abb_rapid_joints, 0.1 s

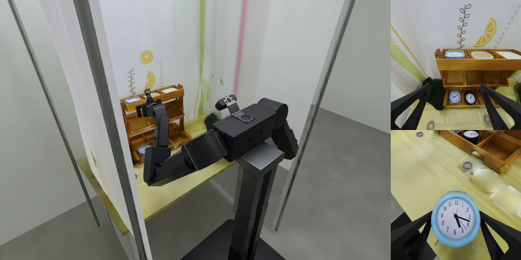R joints 5 35 14 -102 -33 23 42, 465 -205 82, 52 48 -71, 67 -74 -2, 87. L joints 43 -10 -29 103 10 26 -67, 693 111 418, 95 -11 -30, -11 -99 1, 99. Torso joints 40. Base. Camera -352 649 1045, 63 -54 -56, -65 -76 0
T_ROB_R: MoveAbsJ [4.6,35.2,14.5,-102.0,-32.6,23.3,42.5], vmax, fine, tool0;
T_ROB_R: g_MoveTo 87.2;
T_ROB_L: MoveAbsJ [42.9,-10.1,-28.8,102.8,10.5,26.3,-66.7], vmax, fine, tool0;
T_ROB_L: g_MoveTo 98.6;
Set_torso [40.0];
Set_base [0.0,0.0,0.0];

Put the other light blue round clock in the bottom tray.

T_ROB_R: MoveAbsJ [1.6,30.7,14.2,-102.0,-29.9,17.3,44.2], vmax, fine, tool0;
T_ROB_R: g_MoveTo 69.7;
T_ROB_L: g_MoveTo 100.0;
